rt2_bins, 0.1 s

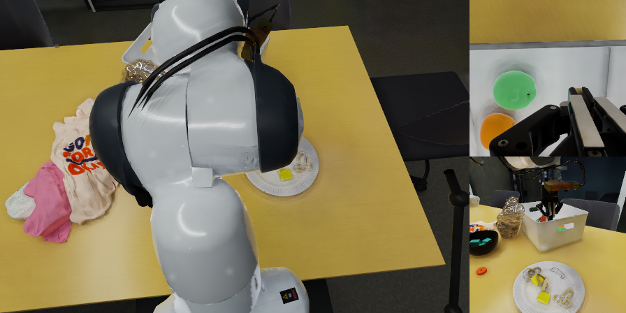R 619 -110 135, -1 -1 -100, -79 61 0, 10. Camera -7 -8 820, 47 -9 -88, -19 -98 0

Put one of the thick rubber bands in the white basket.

0 129 129 116 128 128 128 254
